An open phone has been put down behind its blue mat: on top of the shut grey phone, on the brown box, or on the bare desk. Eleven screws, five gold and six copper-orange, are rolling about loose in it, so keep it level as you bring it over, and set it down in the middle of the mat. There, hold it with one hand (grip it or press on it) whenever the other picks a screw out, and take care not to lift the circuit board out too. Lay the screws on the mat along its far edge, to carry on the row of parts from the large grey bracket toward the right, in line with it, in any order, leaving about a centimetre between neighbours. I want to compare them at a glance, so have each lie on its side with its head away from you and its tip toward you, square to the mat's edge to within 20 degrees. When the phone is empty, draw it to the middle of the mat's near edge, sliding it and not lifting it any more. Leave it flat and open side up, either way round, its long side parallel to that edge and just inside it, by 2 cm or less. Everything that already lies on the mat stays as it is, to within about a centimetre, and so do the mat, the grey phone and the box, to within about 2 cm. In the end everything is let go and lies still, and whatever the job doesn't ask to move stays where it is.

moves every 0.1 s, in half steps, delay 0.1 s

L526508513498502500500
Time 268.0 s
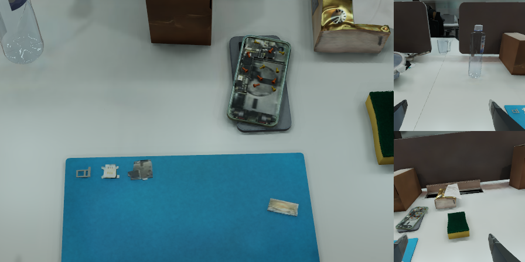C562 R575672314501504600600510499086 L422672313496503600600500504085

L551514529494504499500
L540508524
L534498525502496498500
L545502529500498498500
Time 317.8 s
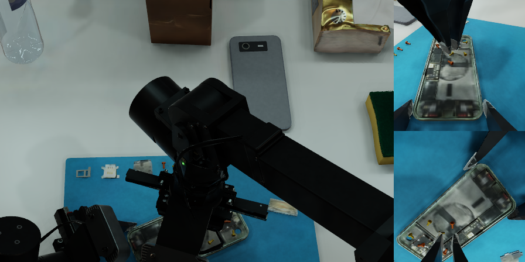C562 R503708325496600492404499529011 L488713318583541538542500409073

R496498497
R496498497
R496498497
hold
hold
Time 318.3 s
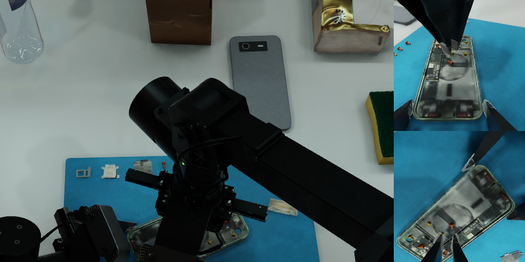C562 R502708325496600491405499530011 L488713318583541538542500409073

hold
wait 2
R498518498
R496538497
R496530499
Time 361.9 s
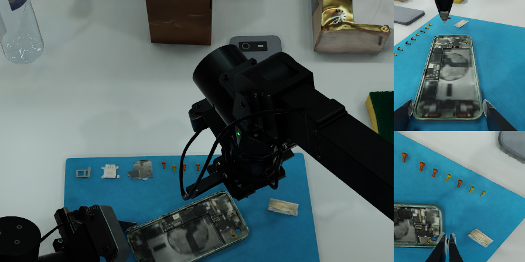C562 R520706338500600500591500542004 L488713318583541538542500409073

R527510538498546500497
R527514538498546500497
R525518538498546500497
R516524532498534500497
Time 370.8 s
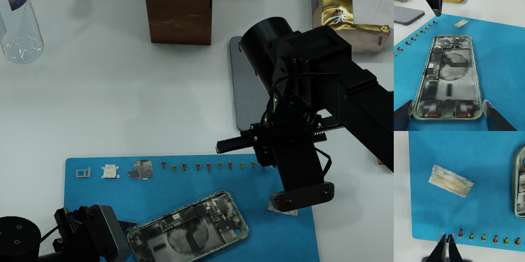C562 R530712349499600501403499476004 L488713318583541538542500409073

R505520505
R504514501
R504512499
R504512499496498497514
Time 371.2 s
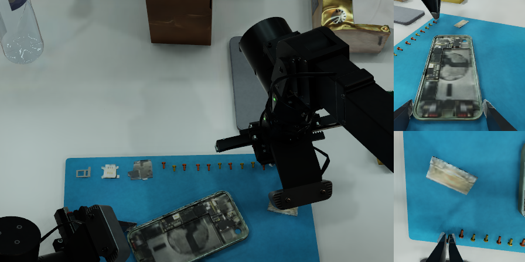C562 R530713350499600501403499476004 L488713318583541538542500409073

R504512499496498497507
R505496497
R505482497
R488470489 L500500500500500500514
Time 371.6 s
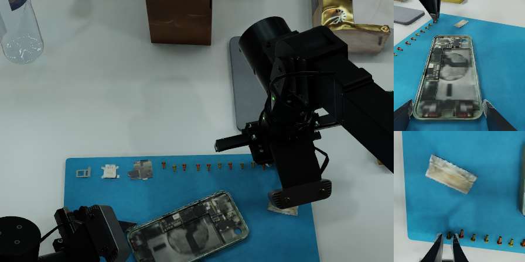C562 R530712351499600501403499476011 L488713318583541538542500409073

R471462484500498500500 L500500500500500500513
R446474473500492500526 L500500500500500500510
R433490468500490500526
R437502469498490500515
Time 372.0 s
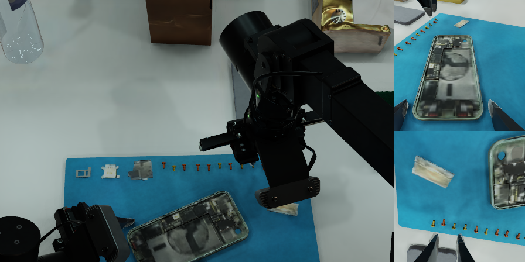C562 R521707347499600502404499471034 L488713318583541538542500409084

R436506471498490500529 L493486496
R437512469496490497527 L485474495
R442510472496492497516 L487470495
R448510473498492498522 L470468486
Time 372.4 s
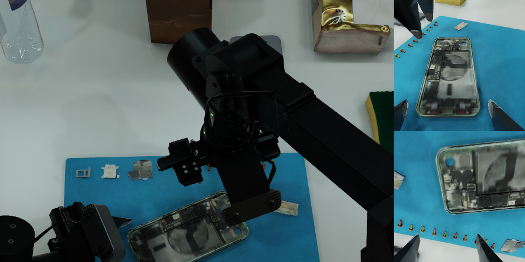C562 R508708342499600501407499464062 L487710318583541539542500409084

R454510477498492500520 L454462477
R463508482498494500512 L458468477
R471508484498496498500 L463478479
R478508486498496498500 L463482479
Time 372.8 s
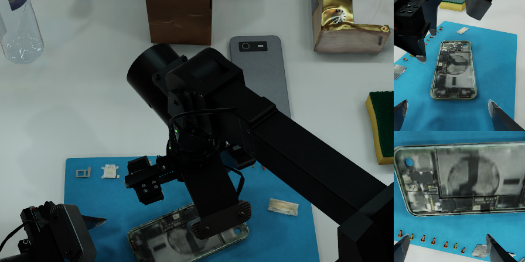C562 R501709339498600502408499460082 L479704314583541539543500410084

R480508488 L467482481
R484506491 L475486483
R493506495 L486492489
R501506496 L489492492
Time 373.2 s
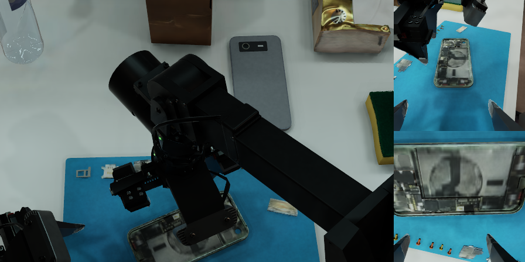C562 R497709338498600502409499458082 L474701311583541539542500409084

R502506498 L487492491
R502506498 L487490491
R502506498 L487492491
R504506499 L489492492
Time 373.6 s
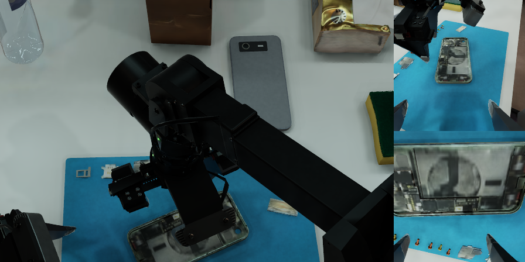C562 R497709337498600501409499459082 L471699310583541539542500409084

R502504498 L489492492
L491492492
L495496495
L498498498
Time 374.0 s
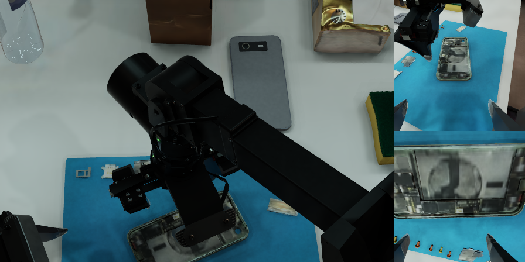C562 R498710337499600501409500459082 L469699309583541539542500409084

hold
hold
hold
hold
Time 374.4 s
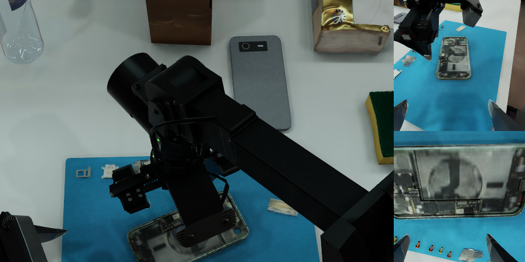C562 R498710337499600501409500459082 L469699309583541538542500409084

hold
hold
hold
R500510500
